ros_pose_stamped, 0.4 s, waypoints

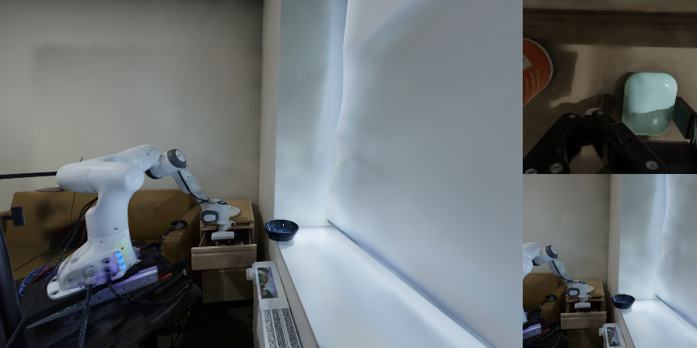R 556 51 32, 0 0 -100, -70 72 0, 62. Camera -118 -785 702, 78 61 -13, 62 -79 2
pose: {position: {x: 0.5557, y: 0.0513, z: 0.0315}, orientation: {x: -0.376, y: 0.927, z: 0.000, w: 0.002}}
gripper: {position: 0.0616}

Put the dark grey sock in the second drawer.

pose: {position: {x: 0.5533, y: 0.0558, z: 0.1332}, orientation: {x: -0.376, y: 0.927, z: 0.001, w: 0.001}}
gripper: {position: 0.0617}
